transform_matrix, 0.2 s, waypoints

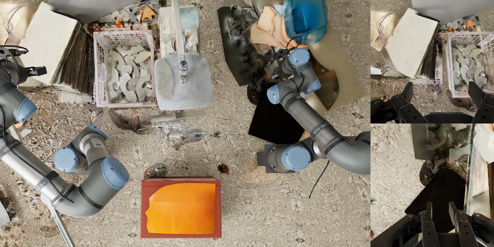R 432 -525 411, 3 -8 -100, 39 -92 9, 31. L 371 613 709, 48 1 -88, 4 -100 1, 88. Camera -10 3 1736, 14 -2 -99, -1 -100 2
right matrix: 0.922 0.387 0.034 0.432 0.388 -0.918 -0.083 -0.525 0.000 0.089 -0.996 0.411; gripper: 0.031
left matrix: 0.875 0.035 0.482 0.371 0.034 -0.999 0.010 0.613 0.483 0.007 -0.876 0.709; gripper: 0.088

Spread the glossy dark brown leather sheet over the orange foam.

right matrix: 0.991 0.134 0.005 0.459 0.134 -0.989 -0.070 -0.627 -0.005 0.070 -0.998 0.376
